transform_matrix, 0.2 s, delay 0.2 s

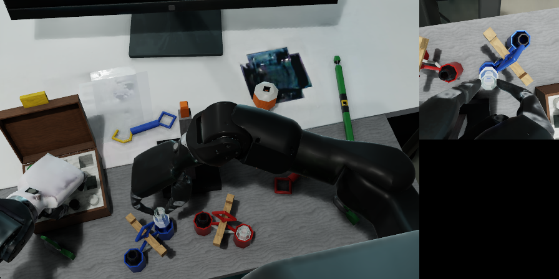R 386 112 114, -26 3 -97, 11 99 0, 17, tips 3 91 172, 5 133 184, -7 91 119, -27 92 121, -46 95 119. L 457 266 81, 0 0 -100, 77 -64 0, 34, tips 14 101 164, 16 158 170, 22 103 108, 41 105 108, 58 110 104. Camera 107 80 868, 47 -10 -88, -20 -98 0
right matrix: -0.960 0.114 -0.256 0.386 0.111 0.993 0.028 0.112 0.258 -0.002 -0.966 0.114; gripper: 0.017; thumb: 0.003 0.091 0.172; index: 0.005 0.133 0.184; middle: -0.007 0.091 0.119; ring: -0.027 0.092 0.121; little: -0.046 0.095 0.119
left matrix: 0.635 0.772 0.002 0.457 0.772 -0.635 0.002 0.266 0.003 0.000 -1.000 0.081; gripper: 0.034; thumb: 0.014 0.101 0.164; index: 0.016 0.158 0.170; middle: 0.022 0.103 0.108; ring: 0.041 0.105 0.108; little: 0.058 0.110 0.104

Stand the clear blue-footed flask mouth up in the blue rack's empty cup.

right matrix: -0.962 0.104 -0.253 0.386 0.100 0.995 0.031 0.112 0.255 0.004 -0.967 0.105; gripper: 0.007
left matrix: 0.634 0.773 0.001 0.457 0.773 -0.634 0.007 0.268 0.006 -0.003 -1.000 0.079; gripper: 0.031; index: 0.016 0.159 0.170
